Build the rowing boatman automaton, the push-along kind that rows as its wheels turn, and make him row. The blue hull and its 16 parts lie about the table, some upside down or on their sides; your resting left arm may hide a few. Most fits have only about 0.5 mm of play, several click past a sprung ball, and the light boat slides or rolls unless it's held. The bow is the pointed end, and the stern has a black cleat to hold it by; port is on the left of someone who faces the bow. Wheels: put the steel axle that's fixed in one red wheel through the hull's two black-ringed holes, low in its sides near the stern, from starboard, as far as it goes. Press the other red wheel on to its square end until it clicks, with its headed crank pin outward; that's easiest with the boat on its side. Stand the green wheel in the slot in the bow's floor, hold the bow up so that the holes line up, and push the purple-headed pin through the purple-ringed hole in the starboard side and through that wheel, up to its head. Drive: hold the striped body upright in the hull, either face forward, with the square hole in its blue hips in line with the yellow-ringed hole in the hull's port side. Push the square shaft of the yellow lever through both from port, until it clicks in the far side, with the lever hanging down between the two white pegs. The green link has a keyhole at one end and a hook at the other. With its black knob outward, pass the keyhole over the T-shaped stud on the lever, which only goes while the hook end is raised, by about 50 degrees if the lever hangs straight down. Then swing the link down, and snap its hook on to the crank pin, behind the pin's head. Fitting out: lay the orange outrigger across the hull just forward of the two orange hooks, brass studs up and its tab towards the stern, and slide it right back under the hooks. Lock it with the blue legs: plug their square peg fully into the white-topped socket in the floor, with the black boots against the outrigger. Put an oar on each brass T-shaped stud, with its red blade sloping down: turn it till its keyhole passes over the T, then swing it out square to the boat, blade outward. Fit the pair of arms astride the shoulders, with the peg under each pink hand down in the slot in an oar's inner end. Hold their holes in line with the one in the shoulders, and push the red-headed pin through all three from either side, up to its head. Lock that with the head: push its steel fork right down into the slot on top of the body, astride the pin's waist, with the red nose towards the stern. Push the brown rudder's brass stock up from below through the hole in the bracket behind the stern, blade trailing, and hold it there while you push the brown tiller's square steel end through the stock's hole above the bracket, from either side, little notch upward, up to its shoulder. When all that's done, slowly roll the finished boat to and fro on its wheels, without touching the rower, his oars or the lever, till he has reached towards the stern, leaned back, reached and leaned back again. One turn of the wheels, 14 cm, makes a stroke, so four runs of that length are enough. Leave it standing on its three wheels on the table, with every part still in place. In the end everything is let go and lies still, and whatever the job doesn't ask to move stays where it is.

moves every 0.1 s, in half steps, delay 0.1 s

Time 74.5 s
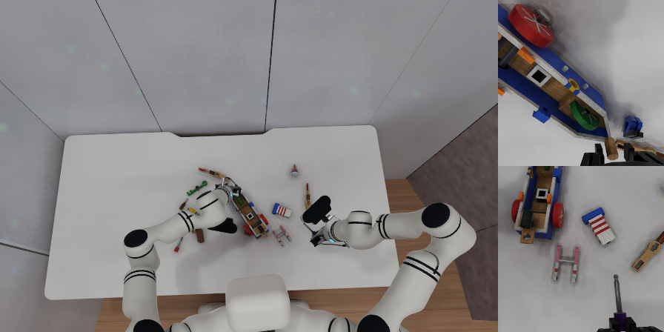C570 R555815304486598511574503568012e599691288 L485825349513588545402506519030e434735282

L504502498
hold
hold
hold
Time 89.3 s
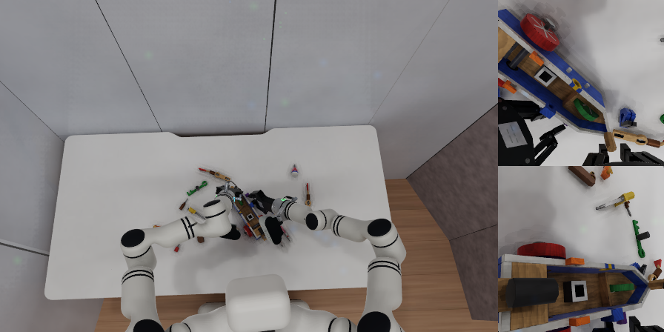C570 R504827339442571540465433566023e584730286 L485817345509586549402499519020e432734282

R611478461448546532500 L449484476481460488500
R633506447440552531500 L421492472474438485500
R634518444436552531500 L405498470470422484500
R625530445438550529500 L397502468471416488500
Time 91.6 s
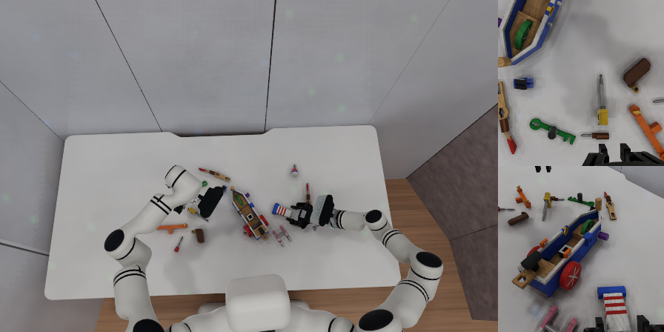C570 R536829326434571526538501593042e604736268 L446814331486599508450500413020e426731282

R477518509
R479518506
R477516505
R483512504
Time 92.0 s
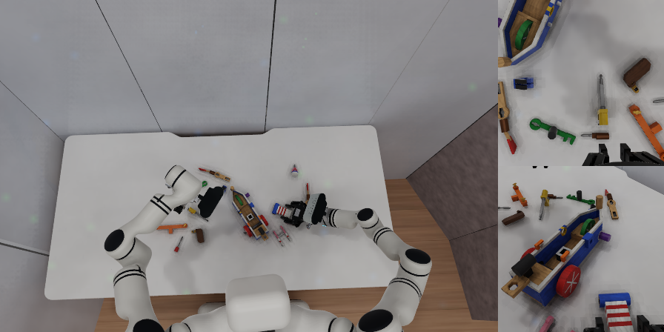C570 R532833328435571526538500593042e599738270 L446814331486599508450500413020e426731282

R488508503
R494504501
hold
hold
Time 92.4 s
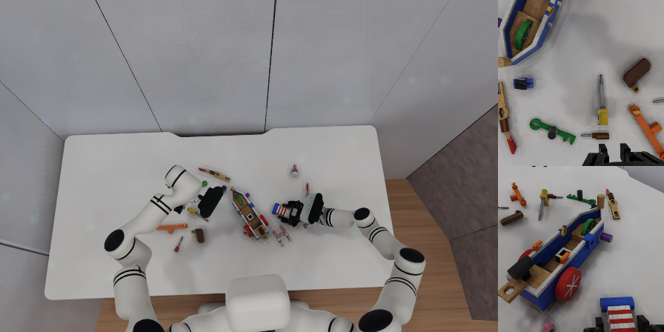C570 R530834328434571526538501593042e597740271 L446814331486599508450500413020e426731282

hold
R498500500502500498467
R500500500502500498467
R502500500500500500479
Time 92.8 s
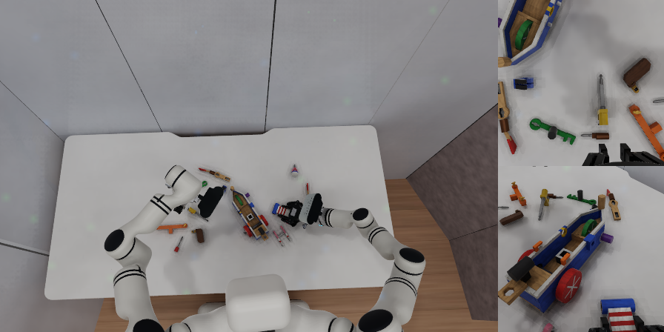C570 R529834328434571527537500593026e597740271 L446814331486599508450500413020e426731282

R506500501500500500484
R502500502500500500485
R500500502500502500485
hold
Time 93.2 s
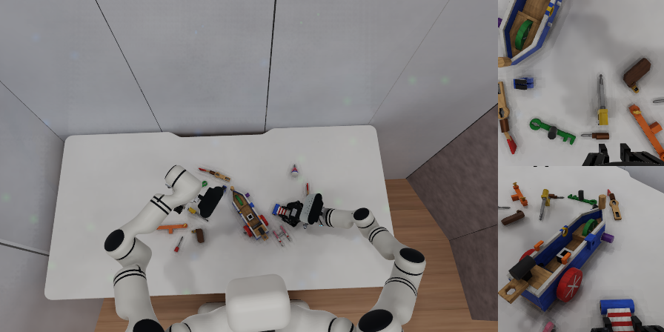C570 R529834329434571527538500593026e597740271 L446814331486599508450500413020e426731282

hold
hold
hold
R500496500 L500500500500500500510
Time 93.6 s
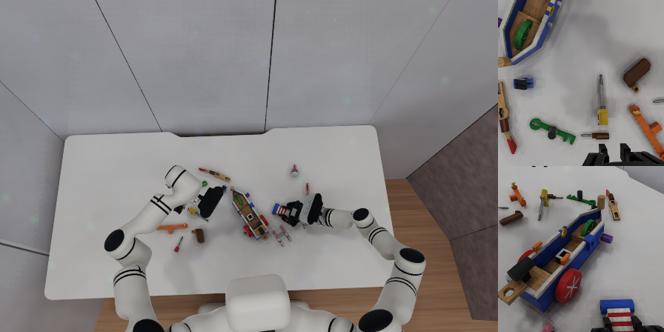C570 R529834329434571527538500593026e597740271 L446814331486599508450500413020e426731282

R500492500 L500500500500500500511
R500480500 L500500500500500500507
R502470500
R510456499
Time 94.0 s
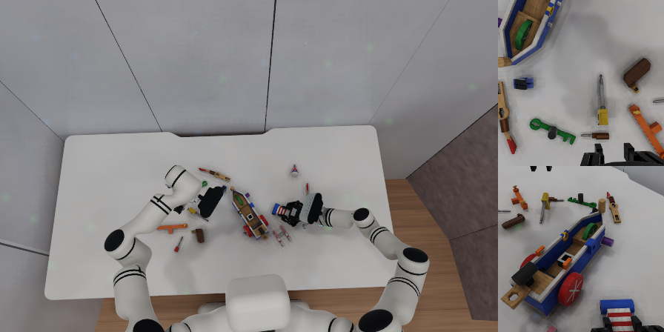C570 R529832328434571527538501593026e600738271 L446814331486599508450500413030e426731282

R518448498
R529442497
R535440494
R529454495
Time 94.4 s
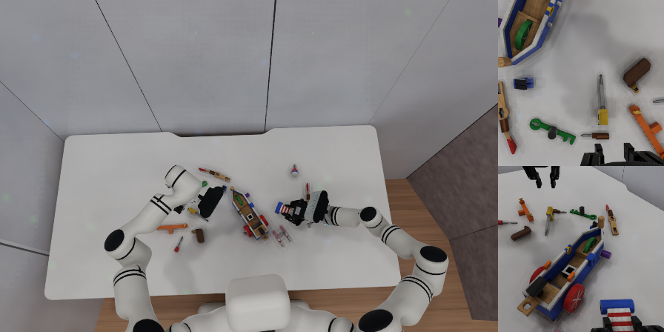C570 R532821327434570526538501593026e607730270 L446814331486599508450500413030e426731282

R520470498
R508486499
R502496500
hold
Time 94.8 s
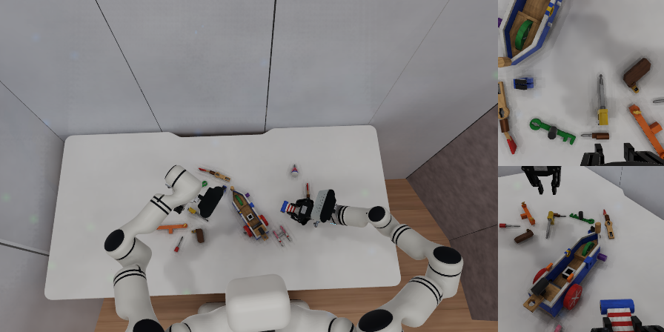C570 R535816326435571527538500593026e611724269 L446814331486599508450500413030e427731282

hold
L504510498
L506518497
L513538493
L513554491
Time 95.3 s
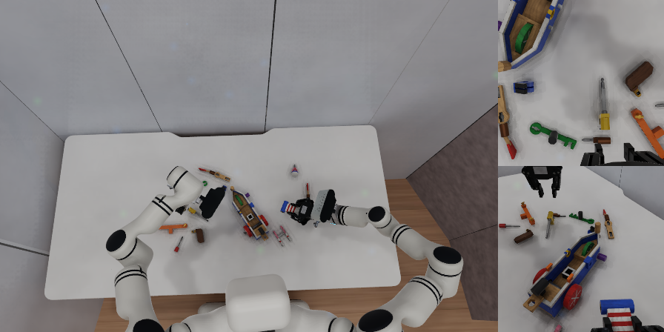C570 R535816326435571527538500593026e611724269 L447817330486599508450500413030e428732282

L511554489
L505546495
L498536498
L496530500
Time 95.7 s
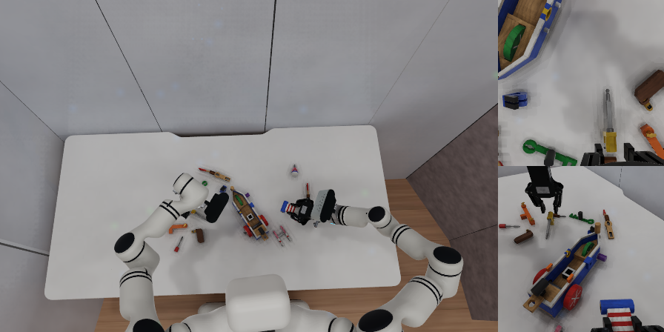C570 R535816326435571527538500593026e611724269 L449826329486599508451500413030e431736281

L494520501
L496514502
L496506502
hold
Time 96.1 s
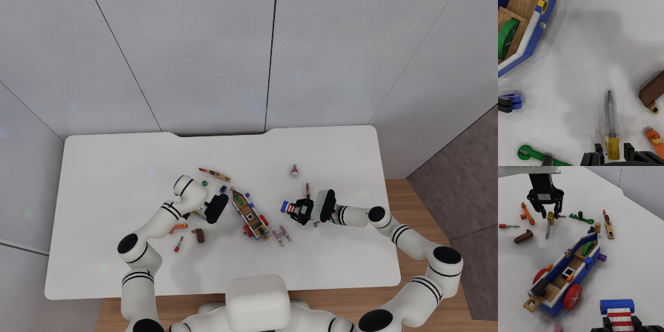C570 R535816326435571527538500593026e611724269 L449830329486599508451500413030e432737280

hold
hold
L498500500500502500470
L498500500500502500471
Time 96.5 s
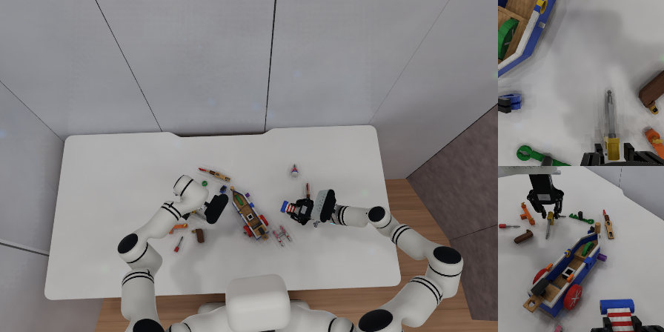C570 R535816326435571527538500593026e611724269 L449830329486599508451500413024e432737280

L498500500500500500483
L498500502500500500489
L498500502500500500489
L500500500500500500489
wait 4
R496496500490510499490
R492494501480522498490
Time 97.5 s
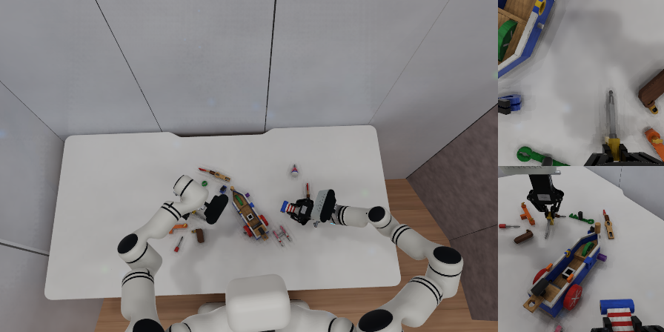C570 R535816325435571527540502592026e611722271 L449830329486599508450500413012e432737280

R478480512468546496490
R470472515456568495490
R457460523460576497490
R448454534464580500490
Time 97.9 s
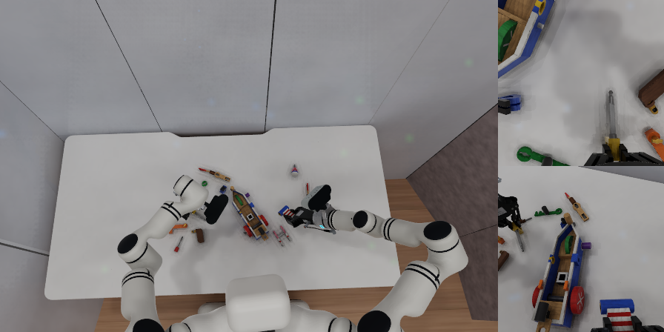C570 R533816324452583527580529553026e600706285 L449830329486599508450500413012e432737280

R443460523465582504490
R438468513469582506490
R443480503473582509490
R445484502474584513490e396470514 L500498500
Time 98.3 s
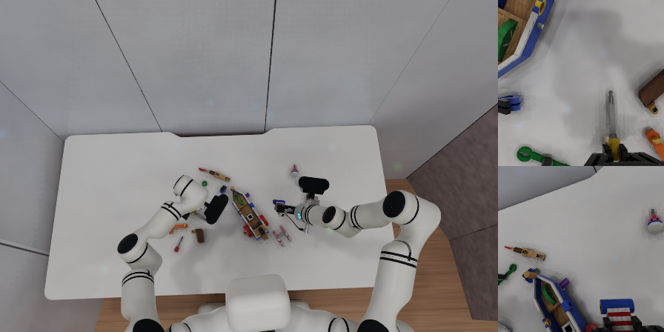C570 R525811327466589532592538493026e580692296 L449830329486599508450500413012e432737280

R452490498478584517490e425488507 L500488500
R452490500483582520490 L498478502
R458496497485584528490 L508472497502488496490
R464502498486584533490 L519472492505478491490
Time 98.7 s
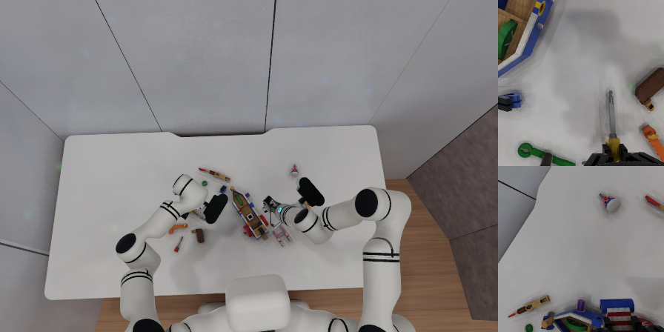C570 R515808328474589537559545433026e567692298 L449827329486599508452500413012e431737280

R470510494487584539490 L543484477509454479490
R470512494489582543490 L559494465510430471490
R469514492488578549490 L572502454506422464490
R467516492487576555490 L579504449503418462490
